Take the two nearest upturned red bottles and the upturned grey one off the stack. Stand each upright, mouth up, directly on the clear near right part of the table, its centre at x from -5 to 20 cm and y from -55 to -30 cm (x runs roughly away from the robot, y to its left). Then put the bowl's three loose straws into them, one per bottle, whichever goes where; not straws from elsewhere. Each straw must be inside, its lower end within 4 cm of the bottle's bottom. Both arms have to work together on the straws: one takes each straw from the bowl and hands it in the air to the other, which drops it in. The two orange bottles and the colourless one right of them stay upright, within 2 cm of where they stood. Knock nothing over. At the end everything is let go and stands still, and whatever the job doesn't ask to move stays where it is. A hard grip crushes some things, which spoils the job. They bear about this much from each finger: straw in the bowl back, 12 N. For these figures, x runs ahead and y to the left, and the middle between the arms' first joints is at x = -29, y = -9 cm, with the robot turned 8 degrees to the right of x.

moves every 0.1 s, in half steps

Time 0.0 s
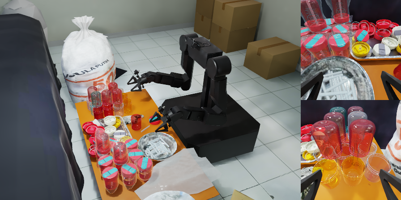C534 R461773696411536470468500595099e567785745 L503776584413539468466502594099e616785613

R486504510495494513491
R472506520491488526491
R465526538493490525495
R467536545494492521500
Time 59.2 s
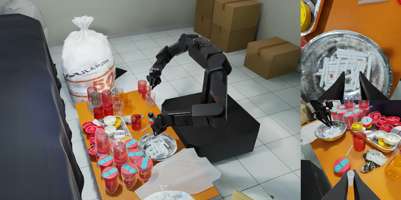C534 R501766677476543413405509531008e531741793 L508790579479595521574502567024e585716544

R506508543506500502500 L471508420482498485500
R504506542505500504500 L474510418480500484500
R506508543 L471510420479498486500e460500511
R507508541505500504500 L473508422481498487500e461500514
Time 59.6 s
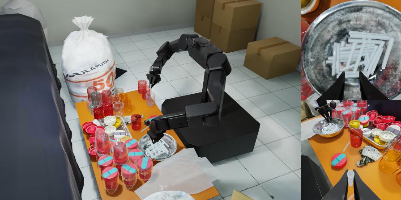C534 R501766684474543414405506531008e534733799 L506795567493599510577499564024e577715546

R504510537 L476506430485498488500
R505508534504500501500 L473498433484498492500
R503508529506500502500 L476494443487498493500
R506508519 L486496463491496495500
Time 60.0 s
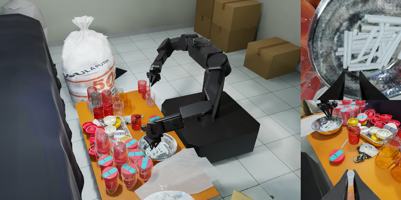C534 R500766689473544414405504531009e535728802 L504797558500600502577498564024e571715549

R506506519e513488511 L488502474494496500500
R505508523502500501500 L490506486
R501510526506500502500 L493508491
R500510523506500502500 L496510494
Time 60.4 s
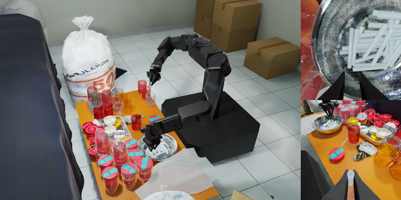C534 R501766691474544414405503531009e536725804 L502799556500600501577500564024e569716550

R501508522 L496512492
R503514522504500501500 L500516494
R501512522 L504518495
R500512519506502500500 L504516495
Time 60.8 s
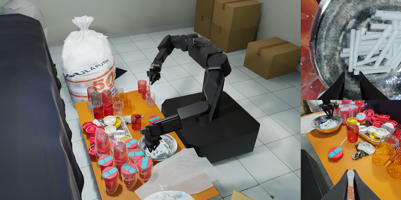C534 R500767694473544414405501531009e537722805 L502801556499600500577500564024e568717550

R502510513 L502508494
R506508508 L500502494
R506506506 L501502496
R506506506 L501502496
R506506506 L501502496
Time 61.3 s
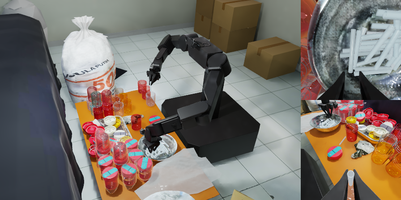C534 R500767695472545415405501531009e537722805 L502802555499600500577500564024e568717550

R506506506 L501502496
R505504504
hold
hold
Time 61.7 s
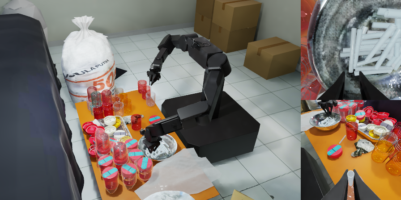C534 R501768695472546415405501532009e537721805 L502802555499600500576500564024e568717551

hold
L501504498500510500500
L499506496500520500500
L497508497500510500500
L492504497
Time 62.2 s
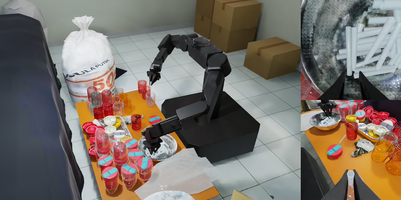C534 R501768696472546416405501532009e537721805 L503805555500600500582500558024e566718551

L494506500
L494512498
L498516499
L503518499
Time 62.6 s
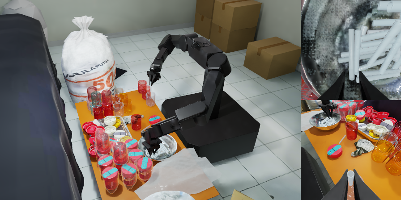C534 R501768696472546416405501532009e537722805 L502807555499600500582501558024e565719552

R500528500 L503514499
R500558500 L501508498
R497564501 L498506499
R501568498500502494500 L498506499
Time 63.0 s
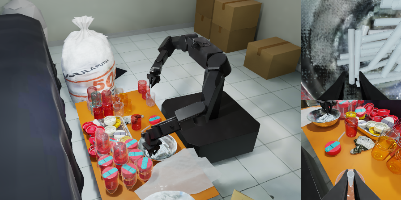C534 R500775696472546416405498531009e538725804 L502809555500600500582500558024e565720553

R500562500 L500506500
R500554500
R502540501
R501520498
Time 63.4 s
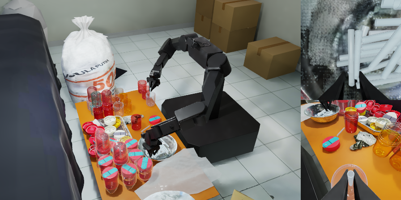C534 R500782696472546416405498531009e539729803 L502809555500600500582500558024e564720553

R501514496
R504510495
R504510495
R504508495499500497520 L500500500500500500485
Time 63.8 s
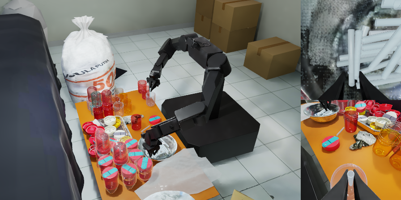C534 R500783696472546416405499531012e539730803 L502809555500600500582500558020e564720553

R504508495499500497520 L500500500500500500485
R501506496498500499512 L500500500500500500493
R500504500
hold
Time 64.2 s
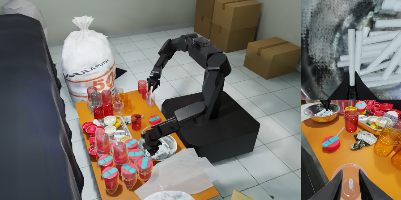C534 R500784696472546416405499531027e539731803 L502809555500600500582500558008e564720553

hold
hold
R500482500 L499494497
R500464500 L495488496
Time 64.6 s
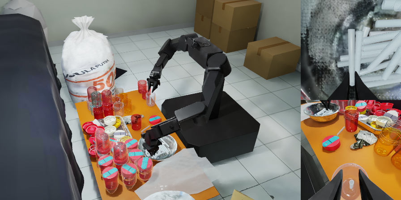C534 R500783696472546416405500531027e539730803 L502809555500600500582500558008e564720553

R501440498 L495478496
R499426497 L493470495
R496428499 L492468497
R497442497 L489466496
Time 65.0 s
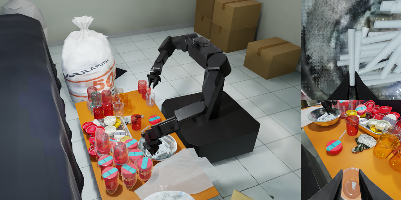C534 R501775696473547416405502531027e538725805 L503808555502600500582499558008e564720553

R495462496 L490458492
R493476495 L493454489
R492480497 L494454487
R492480497 L493458489
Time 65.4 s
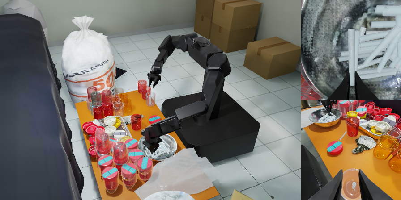C534 R502773696473547416405501531027e538724805 L503804555502600500582498558008e565718552

R492480497 L493462489
R492480497 L493462489
R492482497 L493462489
R494488500 L493462489
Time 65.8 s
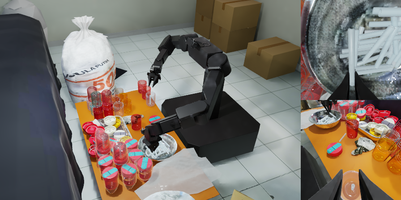C534 R501771696473546415405500531027e538723805 L503801556502600500582498557008e566716551

R498494499 L493466489
L493472489
L495476490
L495476490
L495476490
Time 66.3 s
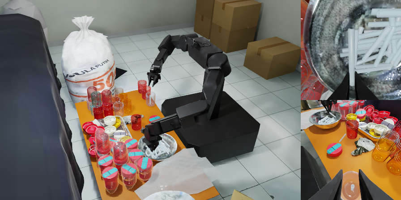C534 R501771696473546415405500531027e538723805 L502800556502600500582499557008e566716551

L496478488
L495482490
L495490496
L497496501
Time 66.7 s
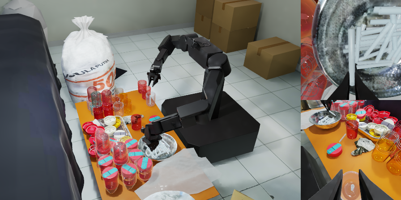C534 R501771696473546415405500531027e538723805 L502798554501600499582500558008e567714550

L497496501
hold
hold
hold
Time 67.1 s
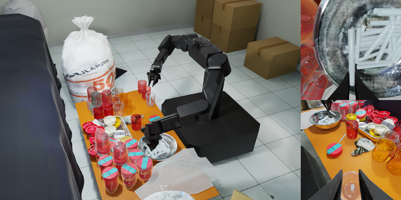C534 R501771696472546415405500531027e538723805 L502798554500600500582500558008e568714550

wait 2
R501496490499500497500 L501486522509498510500
R504492478498500495500 L502472543519496517500
R505486468496500494500 L510468555522498521500
R511488464492500493500 L516478561521498518500
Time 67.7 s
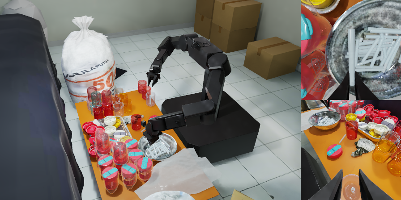C534 R500769693473546416405502532027e537725804 L500789560486598510579505562008e575713546

R513488464491498495500 L520486569524500517500
R512492466494498494500 L518484570524500517500
R513490464494498492500 L516486567524498517500
R513490464494498492500 L518488570523500519500
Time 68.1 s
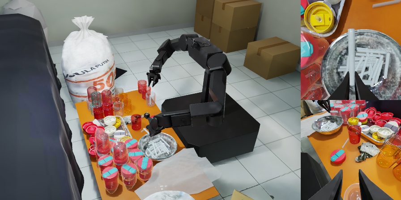C534 R501766687475545414405507532027e536731801 L500783572470592525576507564008e584714544

R515490465494498494500 L519496571522500516500
R515490465494500494500 L521498573522500516500
R515490463494498492500 L518500574524498517500
R515488463492498493500 L521502573522498516500
